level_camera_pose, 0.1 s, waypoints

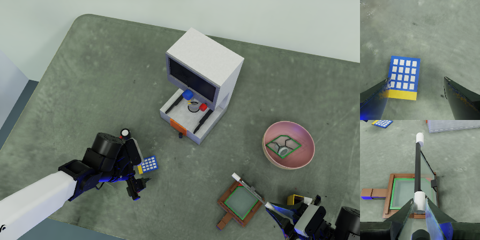R 231 697 70, -61 58 54, 69 7 72, 12. L -111 746 184, 51 83 22, 40 -1 -92, 62. Camera 787, -1 91 42, 100 1 0
R558674267439558554569507572012 L472686296551583522540499408062

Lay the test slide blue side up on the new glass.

R558674267438558553569507572006 L465686300554582517530500405061
